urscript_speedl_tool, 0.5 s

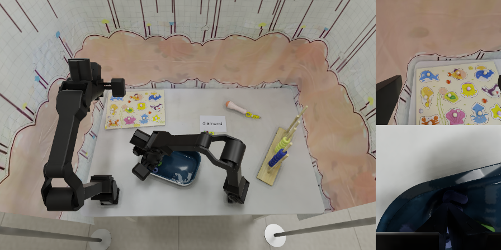R -145 928 314, -31 95 -2, 55 20 81, 0. L -297 664 532, -1 64 77, 100 1 0, 86. Camera 954, 1 88 48, 100 -2 0

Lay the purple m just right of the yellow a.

speedl(in_tool([-0.001, 0.001, 0.006, 0.00, 0.00, 0.00]), a=5) # right
rq_move(255) # right
speedl(in_tool([0.000, 0.000, 0.000, 0.00, 0.00, 0.00]), a=5) # left
rq_move(0) # left
